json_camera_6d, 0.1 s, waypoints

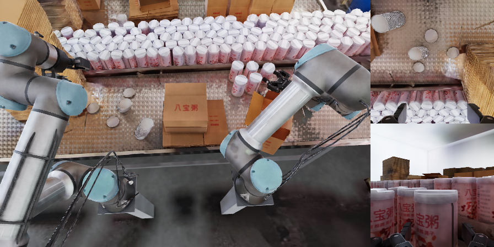R 462 -275 1220, -75 -58 32, 67 -67 33, 77. L -400 -197 788, -2 -3 100, -100 5 -2, 88. Camera 1020, -2 -47 -88
{"right": {"position": [0.462, -0.275, 1.220], "rotation": [-0.020, -0.465, -0.885, 0.666, -0.667, 0.335], "gripper": 0.077}, "left": {"position": [-0.400, -0.197, 0.788], "rotation": [0.049, 0.998, 0.033, -0.999, 0.049, -0.016], "gripper": 0.088}}

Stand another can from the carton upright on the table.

{"right": {"position": [0.463, -0.276, 1.215], "rotation": [-0.021, -0.466, -0.885, 0.658, -0.672, 0.339], "gripper": 0.076}, "left": {"position": [-0.400, -0.197, 0.788], "rotation": [0.049, 0.998, 0.033, -0.999, 0.049, -0.016], "gripper": 0.088}}
